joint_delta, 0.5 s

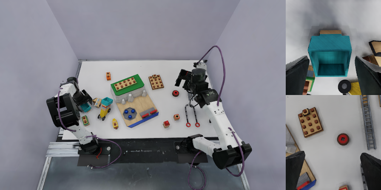R joints 13 63 66 -36 13 21, 321 -252 270, 86 -2 -50, -14 -97 -19, 90. L joints 22 102 66 -48 -3 -22, 280 408 32, 8 8 -99, 68 -73 -1, 77. Camera -173 14 950, 51 -2 -86, -1 -100 1

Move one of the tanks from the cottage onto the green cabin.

L500490522469500500460
